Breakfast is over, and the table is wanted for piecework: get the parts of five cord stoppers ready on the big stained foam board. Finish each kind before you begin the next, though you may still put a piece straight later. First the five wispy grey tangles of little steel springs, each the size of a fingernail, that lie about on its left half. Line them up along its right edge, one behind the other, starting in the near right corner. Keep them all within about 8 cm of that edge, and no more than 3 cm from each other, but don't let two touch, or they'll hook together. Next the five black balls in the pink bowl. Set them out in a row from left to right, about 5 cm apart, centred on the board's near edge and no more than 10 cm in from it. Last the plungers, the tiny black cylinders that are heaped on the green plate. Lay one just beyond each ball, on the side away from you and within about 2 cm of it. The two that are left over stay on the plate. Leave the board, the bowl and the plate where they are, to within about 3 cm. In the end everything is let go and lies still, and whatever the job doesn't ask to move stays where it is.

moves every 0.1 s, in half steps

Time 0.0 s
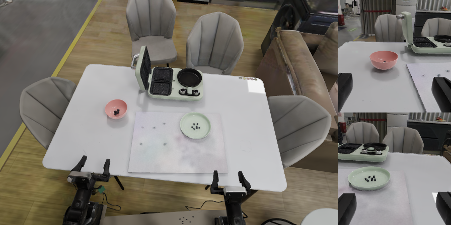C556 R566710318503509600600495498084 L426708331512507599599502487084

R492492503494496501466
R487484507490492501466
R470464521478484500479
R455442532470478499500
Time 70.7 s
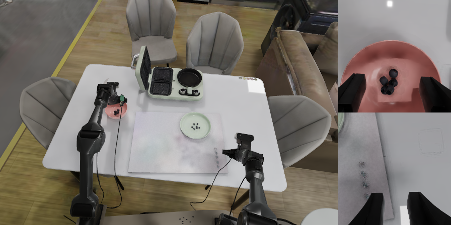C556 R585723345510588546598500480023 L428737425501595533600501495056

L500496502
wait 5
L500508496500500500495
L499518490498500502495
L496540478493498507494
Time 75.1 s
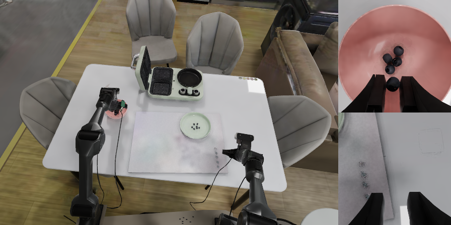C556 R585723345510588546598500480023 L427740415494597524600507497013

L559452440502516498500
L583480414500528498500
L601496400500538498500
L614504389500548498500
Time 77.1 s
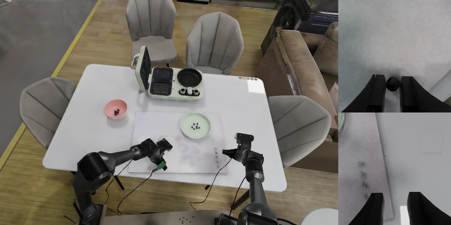C556 R585723345510588546598500480023 L491749343514598512564501423013

L502548498
L502532498
L502524498
L500522496
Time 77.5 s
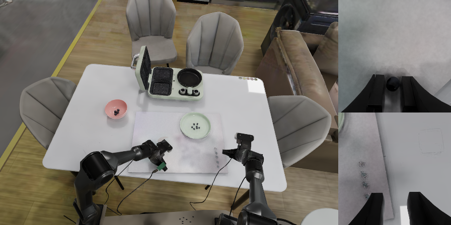C556 R585723345510588546598500480023 L492752343514598513564501423013

L500520496
L500520496
L500516496
L500510498
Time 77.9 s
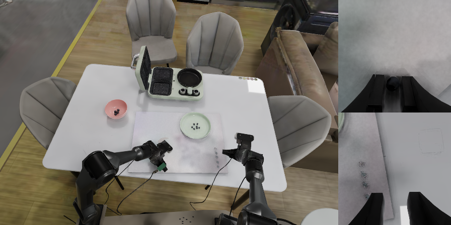C556 R585723345510588546598500480023 L492754343513598512564501423013

hold
hold
L500500498498500500514
L500500498498500500510
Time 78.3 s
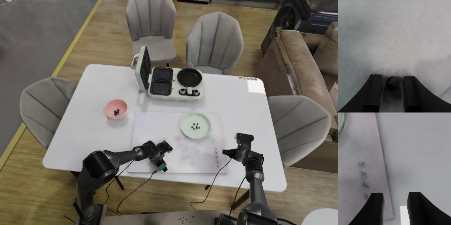C556 R585723345510588546598500480023 L491754343513599512564501424018

L500500498498500500505
hold
hold
hold
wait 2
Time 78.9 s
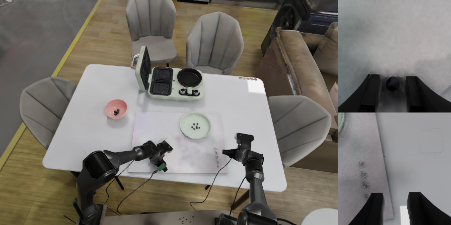C556 R585723345510588546598500480023 L492754343513599511565500424024

hold
hold
hold
hold
L500488502
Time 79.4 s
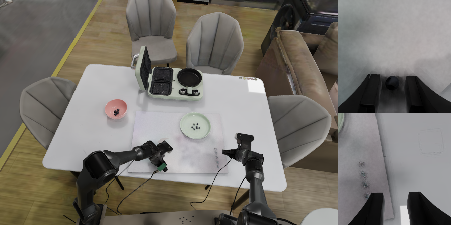C556 R585723345510588546598500480023 L491754342513599510565500424024

L500476502
L495454509502500500518
L490432517504500498518
L468426545506498495509
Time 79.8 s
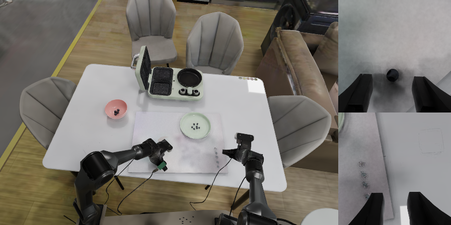C556 R585723345510588546598500480023 L490749343511599509564500423041

L448432571506494495500
L421444602506488495500
L405452621508482495500
L394454632510478495500
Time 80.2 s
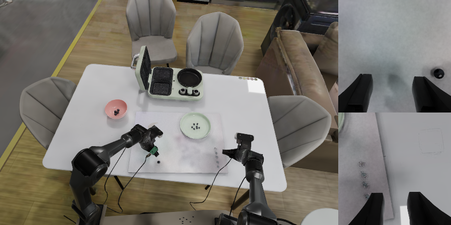C556 R585723345510588546598500480023 L478741359512599512570500429041

L390456637510474495500
L390462637508472495500
L390466637508470495500
L390466635508470495500
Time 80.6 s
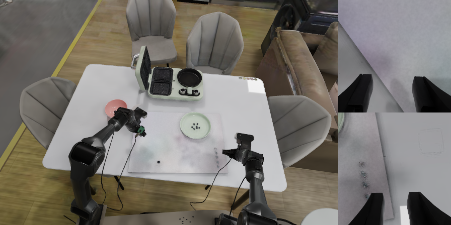C556 R585723345510588546598500480023 L460737382512598517581500441041

L388464635510470495500
L390466635510470495500
L392466632510472495500
L402470619512478495500
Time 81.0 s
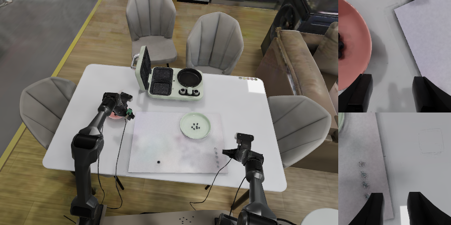C556 R585723345510588546598500480023 L442735404510597521590500455041

L411474606514482495500
L428480589516490495500
L441484578518494496500
L459492558516498499500
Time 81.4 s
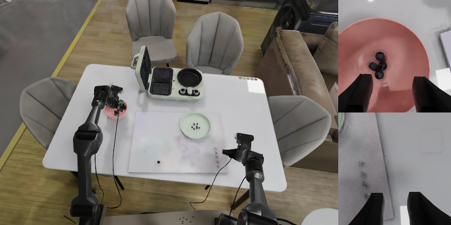C556 R585723345510588546598500480023 L430739418510596525592500461041

L472496545514498499500
L486492527510498499500
L494484521510498497500
L499470516512500497500
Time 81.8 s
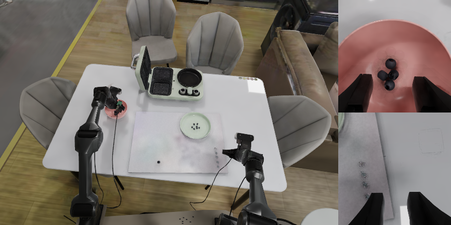C556 R585723345510588546598500480023 L427745420510597523592500461041

L499460514514500499500
L499454514514498499500
L497454514514498499500
L499454514514498499500
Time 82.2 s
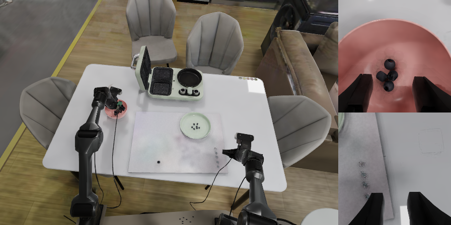C556 R585723345510588546598500480023 L427745420511597523592499461041

L497454514514498499500
L499458512512498499500
L499468510510498499500
L499482506
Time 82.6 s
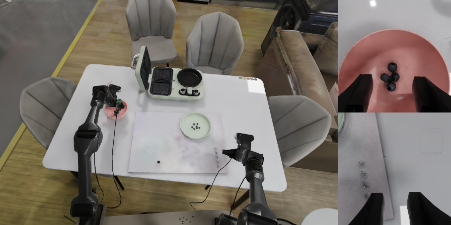C556 R585723345510588546598500480023 L427740422511595529592501461041

L500494504
hold
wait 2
L500512502498500500495
L500520504498500500495
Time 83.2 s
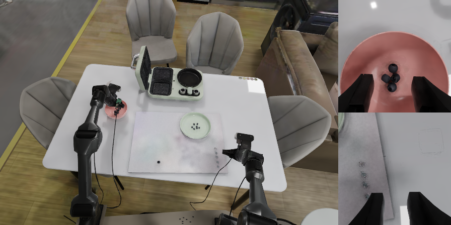C556 R585723345510588546598500480023 L427740422511595529592501462038

L503542508494500501494
L503562512492500501494
L505566512492500501494
L505562508492500501495
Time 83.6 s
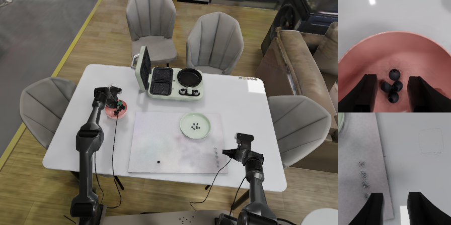C556 R585723345510588546598500480023 L427747424511596527592500462030

L505546508
L503532508
L505524508
L505518508
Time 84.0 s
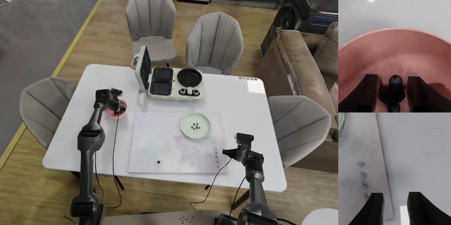C556 R585723345510588546598500480023 L427753424511596525592500462028

L505514506
L506512503
L506512501
L506512501
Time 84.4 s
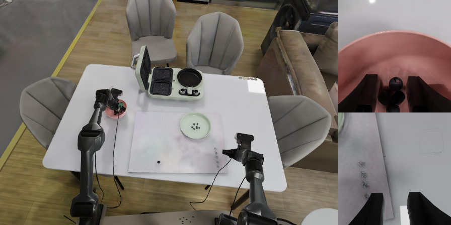C556 R585723345510588546598500480023 L427753425511596526593500462028

L506512499498500500495
L506512499498500500495
L504512498498500500494
L504510498498500500494
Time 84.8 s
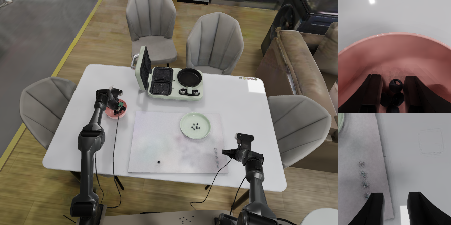C556 R585723345510588546598500480023 L427753425511596526593500462021

L504510498498500500494
L502510496498500500494
L500508496498500500494
L498508496498500500494
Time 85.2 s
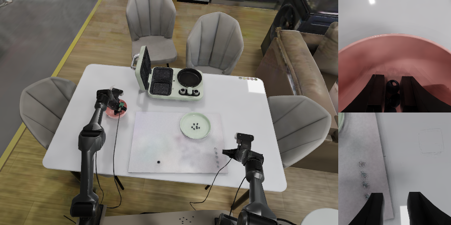C556 R585723345510588546598500480023 L428753426511596527593500462014

L498508496498500500495
L498508496498500500495
L498508496498500500495
L496506496498500500507
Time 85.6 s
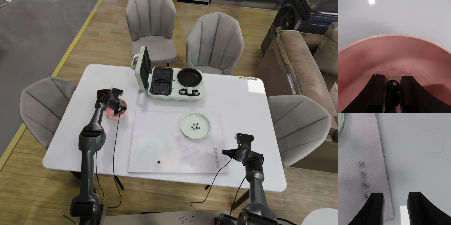C556 R585723345510588546598500480023 L428753426511596527593500462013

L496506496
L498506496
L498506496
L498506496
L498506496
L496506496
L498506496
L498494496
L498482496
L498450496504500500500
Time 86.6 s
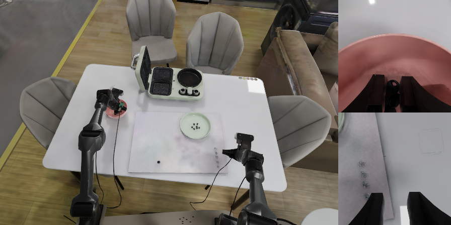C556 R585723345510588546598500480023 L428753425511596526593500462013

L497416494510500499500
L503394490512502501500
L511378489516502501500
L530396471508508501500
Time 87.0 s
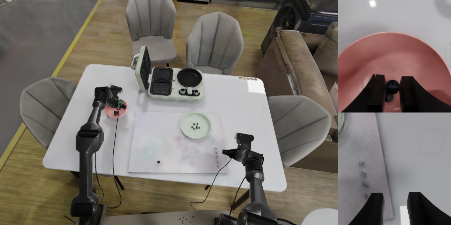C556 R585723345510588546598500480023 L429743423511595529592501462013

L546422454500512502500
L574454425492522503500
L594474405490530505500
L609484392495540507500
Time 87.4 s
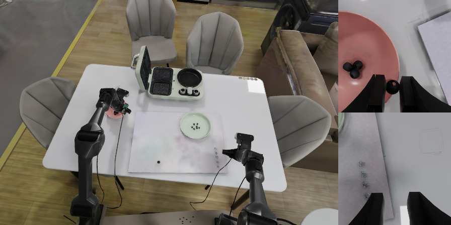C556 R585723345510588546598500480023 L441740410513597520588499452013

L616486389501546506500
L616488389502552504500
L616490389502554504500
L616494389502556504500
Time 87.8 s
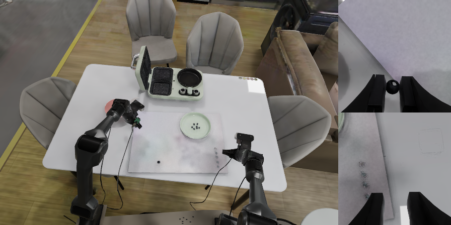C556 R585723345510588546598500480023 L457740392514598514573500432013

L618498385502556502500
L620500383500554502500
L620502383500550502500
L620502383498546502500
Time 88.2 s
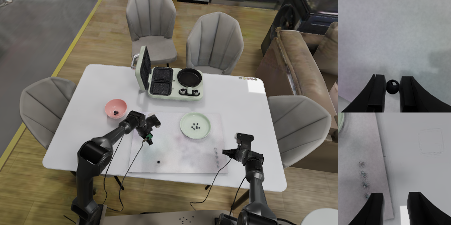C556 R585723345510588546598500480023 L476741372516598509549500413013

L618504383498542502500
L607504392498532502500
L595504401500524502500
L577508419500512500500
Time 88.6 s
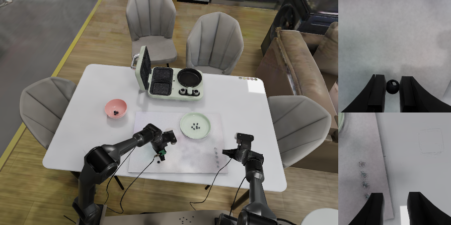C556 R585723345510588546598500480023 L495743353516599504530499404013

L566510432
L548520451
L537532465
L520548480
